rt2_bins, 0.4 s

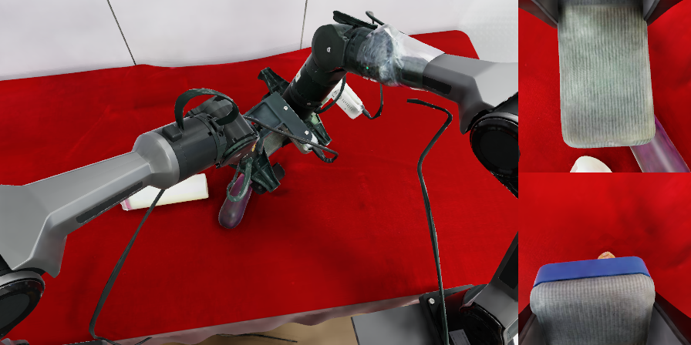R 355 -74 119, 5 33 -94, -83 -51 -22, 48. L 304 -10 147, 37 -14 -92, -82 -52 -25, 100. Camera -4 15 715, 42 -6 -90, -15 -99 0

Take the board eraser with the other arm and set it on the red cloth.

0 128 128 128 128 128 128 178 133 124 117 127 127 129 0
